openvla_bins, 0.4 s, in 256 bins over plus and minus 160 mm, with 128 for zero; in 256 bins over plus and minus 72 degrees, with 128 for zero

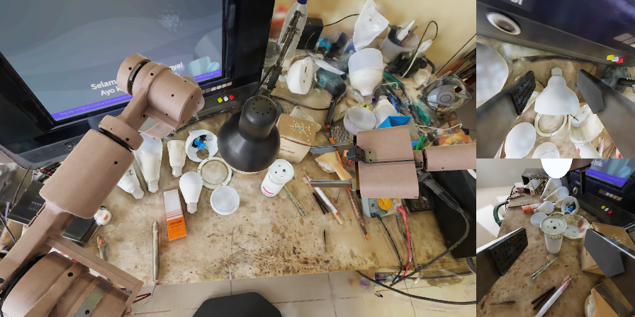R 179 18 595, -89 8 45, 14 -89 44, 77. L -142 -94 696, 1 8 100, 80 -60 4, 60. Camera 683, 11 -44 -89

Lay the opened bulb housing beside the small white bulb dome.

128 128 128 128 128 128 242 131 132 161 128 128 127 170
